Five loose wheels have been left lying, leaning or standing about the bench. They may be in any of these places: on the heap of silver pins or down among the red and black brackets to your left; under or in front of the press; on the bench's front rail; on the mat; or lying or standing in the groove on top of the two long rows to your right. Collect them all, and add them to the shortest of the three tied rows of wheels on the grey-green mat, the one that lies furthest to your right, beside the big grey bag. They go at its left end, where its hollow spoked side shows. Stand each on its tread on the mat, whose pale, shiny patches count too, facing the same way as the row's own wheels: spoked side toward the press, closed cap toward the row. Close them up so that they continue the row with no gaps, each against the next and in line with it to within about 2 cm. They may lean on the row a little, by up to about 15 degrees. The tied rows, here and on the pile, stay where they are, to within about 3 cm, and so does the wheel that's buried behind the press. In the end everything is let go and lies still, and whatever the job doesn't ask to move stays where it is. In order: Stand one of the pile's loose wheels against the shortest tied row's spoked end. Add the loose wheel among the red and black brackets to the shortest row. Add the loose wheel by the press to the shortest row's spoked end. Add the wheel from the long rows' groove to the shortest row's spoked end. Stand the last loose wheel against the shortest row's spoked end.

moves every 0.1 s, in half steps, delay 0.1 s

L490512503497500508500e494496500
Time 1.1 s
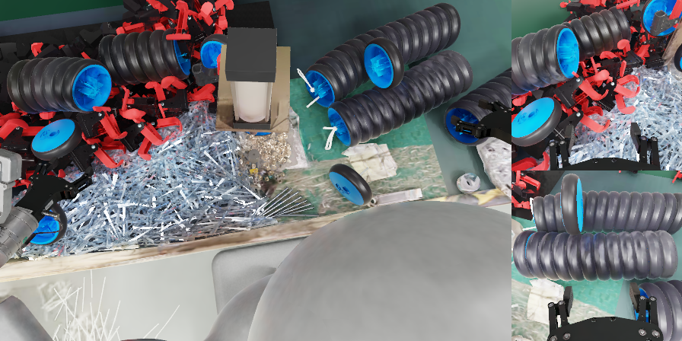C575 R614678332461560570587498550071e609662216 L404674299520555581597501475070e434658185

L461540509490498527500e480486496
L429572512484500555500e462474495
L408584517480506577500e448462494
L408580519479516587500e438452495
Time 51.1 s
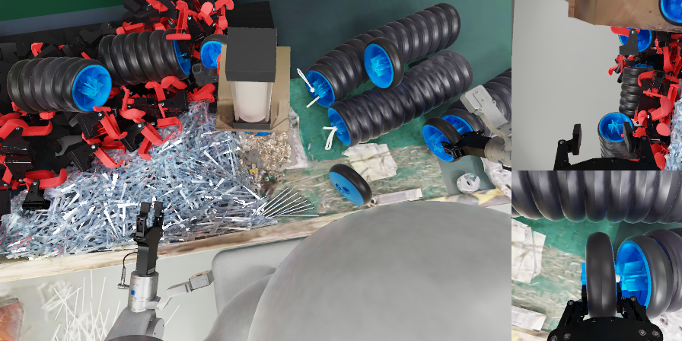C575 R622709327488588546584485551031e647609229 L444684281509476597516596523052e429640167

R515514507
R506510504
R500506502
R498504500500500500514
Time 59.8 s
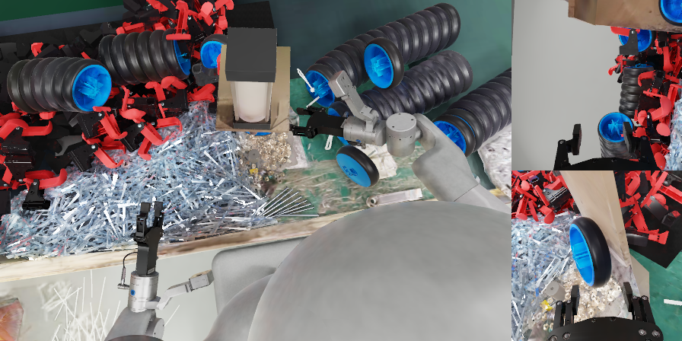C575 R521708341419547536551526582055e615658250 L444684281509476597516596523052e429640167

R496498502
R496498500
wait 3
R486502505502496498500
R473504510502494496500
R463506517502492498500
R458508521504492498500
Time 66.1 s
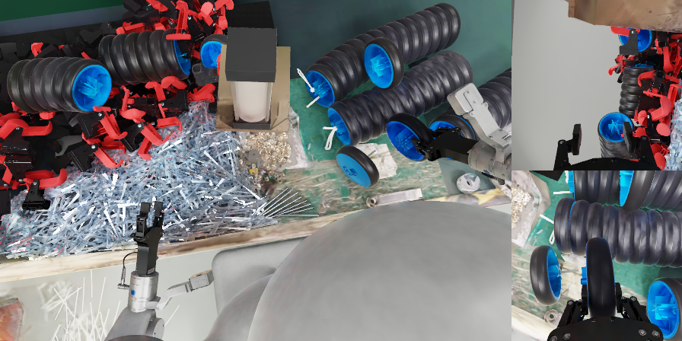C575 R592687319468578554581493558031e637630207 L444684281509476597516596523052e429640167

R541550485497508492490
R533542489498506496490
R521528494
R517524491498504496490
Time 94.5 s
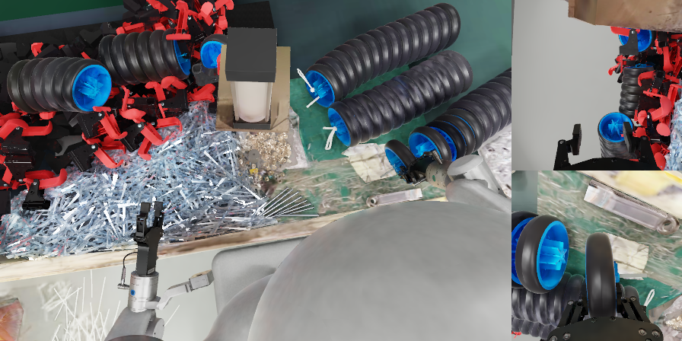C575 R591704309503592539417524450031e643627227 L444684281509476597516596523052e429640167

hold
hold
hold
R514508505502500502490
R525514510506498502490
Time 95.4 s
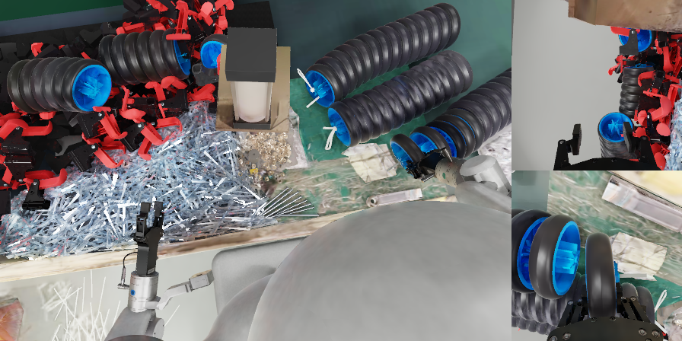C575 R598708313500590543417524450031e646617229 L444684281509476597516596523052e429640167

R521516508
R516514503
R506510502
R502508500
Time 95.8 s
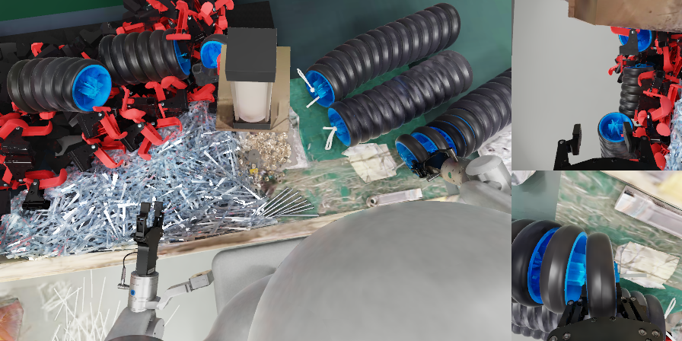C575 R602711314500590544417524450031e646615230 L444684281509476597516596523052e429640167

R500502502500500500514
R500500502500500500509
R500500502500500500506
hold
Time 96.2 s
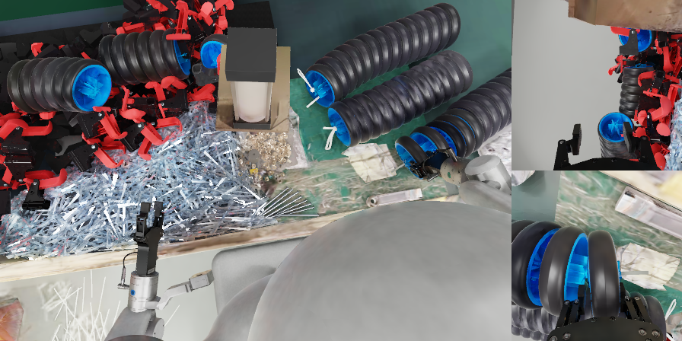C575 R602711314500590544417524450039e646615230 L444684281509476597516596523052e429640167

hold
hold
R500496498506506494500
R498492496511514491500
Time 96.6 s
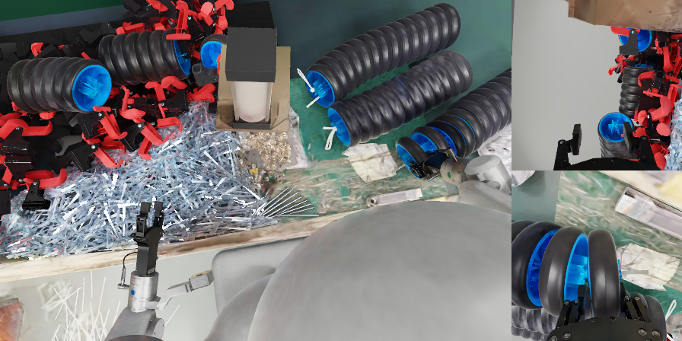C575 R603711315503589546417528452039e646617229 L444684281509476597516596523052e429640167

R489488491515518489500
R488484495519522487500
R486482495519520485509
R488478497520518481509
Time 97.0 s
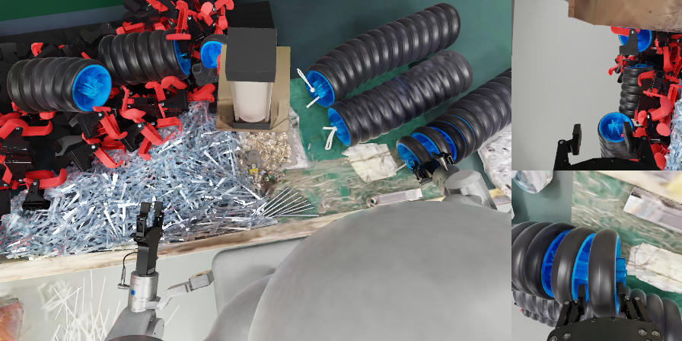C575 R604709313519583553415541466040e643625225 L444684281509476597516596523052e429640167

R494482504515512485506e478546494
R497488508511508493500e488524503
R511490513504502496500
R517498513
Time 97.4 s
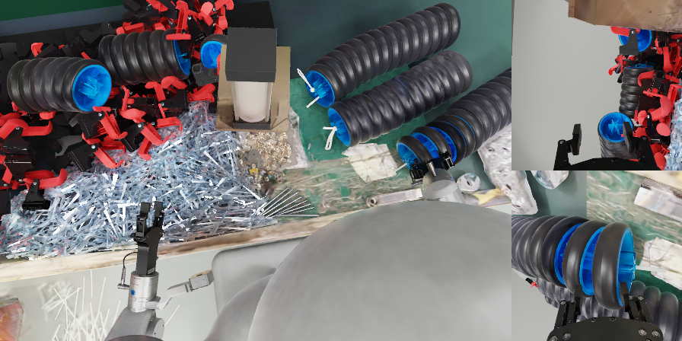C575 R604706314531575558417551477047e639633223 L444684281509476597516596523052e429640167

R525498516498500502500
R523500512498498504500
R519500510e517466513
R514502503
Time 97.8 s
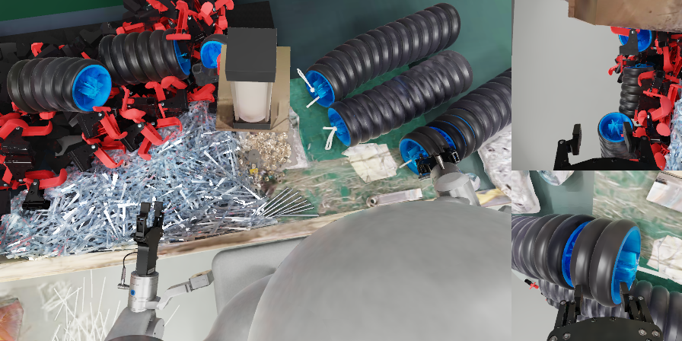C575 R608705317529576558417550476047e641629224 L444684281509476597516596523052e429640167

R498490498496496506500
R485480491491494513500
R485464491488490519509
R485460489484486525509
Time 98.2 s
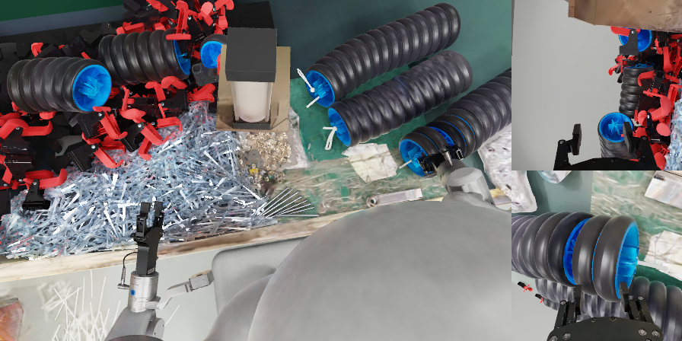C575 R607702317521580556414542472048e644623225 L444684281509476597516596523052e429640167

R495462490482482527506
R503468490480484528500
R518468497480488528515
R521462508482486529515e506464496
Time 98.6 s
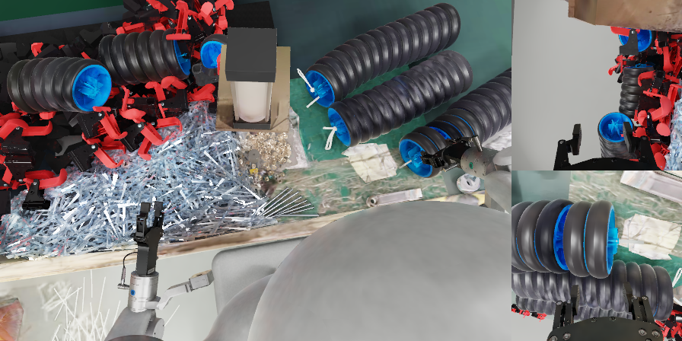C575 R604694316496589545412518456057e646614221 L444684281509476597516596523052e429640167

R527460512482486527510e507464511
R529462514482486525500
R525472514486492519500
R519480512493494511500
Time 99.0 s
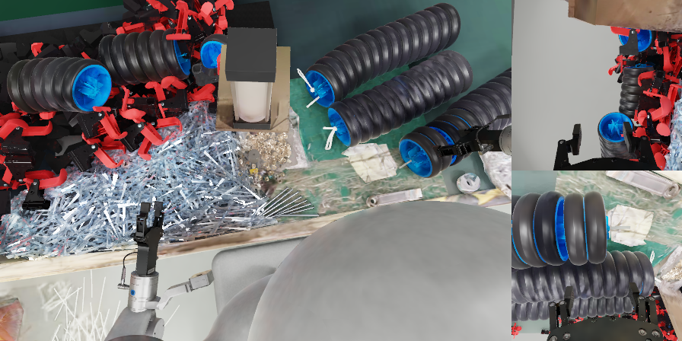C575 R608685318472591531416493446069e647608222 L444684281509476597516596523052e429640167

R508492505496496506500
R504498502
hold
hold
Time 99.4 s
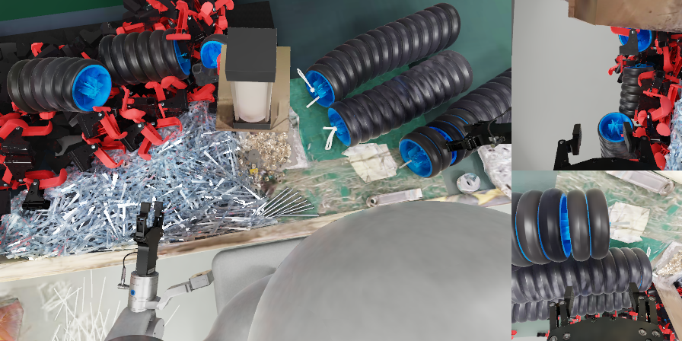C575 R609684319469591529417490445069e647607224 L444684281509476597516596523052e429640167

hold
hold
hold
hold
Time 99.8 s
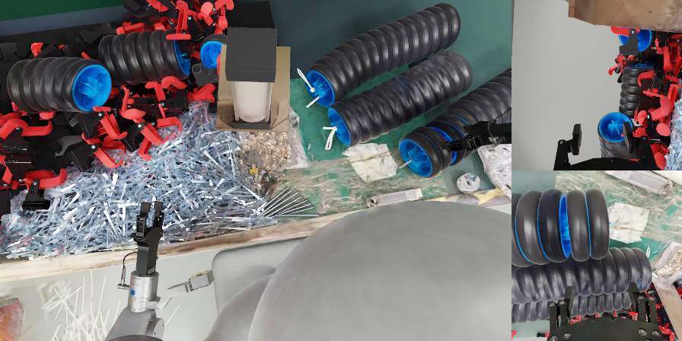C575 R609684319469591529417490445069e647607224 L444684281509476597516596523052e429640167

hold
hold
hold
hold
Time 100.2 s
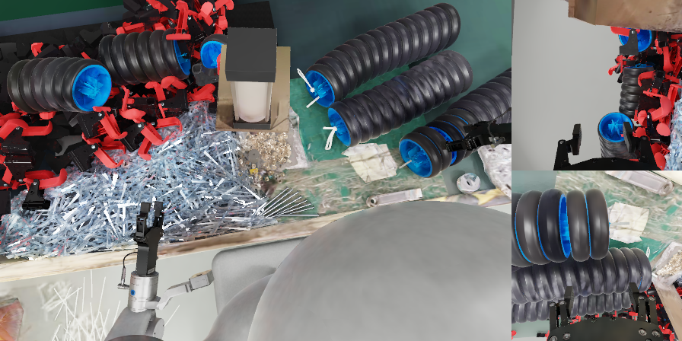C575 R609684319469591529417490445069e647607224 L444684281509476597516596523052e429640167

hold
hold
hold
hold
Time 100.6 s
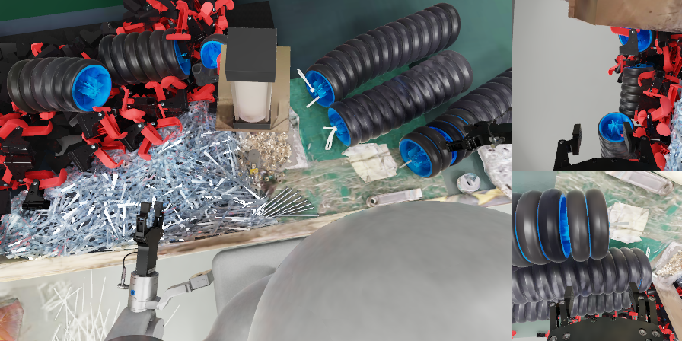C575 R609684319469591529417490445069e647607224 L444684281509476597516596523052e429640167

done
